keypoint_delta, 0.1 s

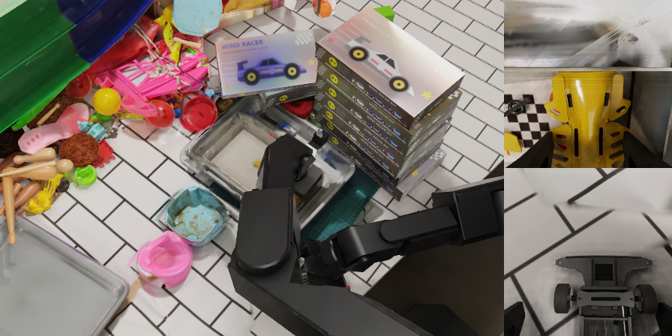R 88 1131 390, -61 77 -19, -27 2 96, 95. L 95 1125 621, 11 98 13, 77 0 -64, 50. Camera 1151, 0 86 51, 100 0 0

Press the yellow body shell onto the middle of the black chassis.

R491501505498502499497497509 L500500500504500497497500503
